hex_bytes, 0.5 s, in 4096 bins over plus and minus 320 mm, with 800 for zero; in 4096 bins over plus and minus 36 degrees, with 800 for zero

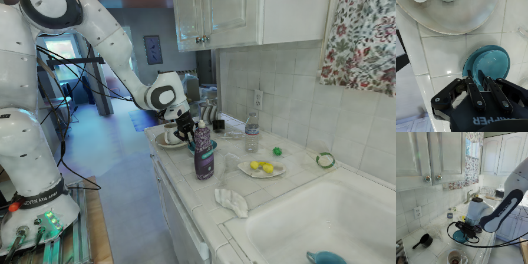R -62 408 840, 21 98 6, 91 -22 36, 22. Camera 476, -3 39 92, 100 8 0

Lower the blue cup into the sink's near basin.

80180182C802809804FFF
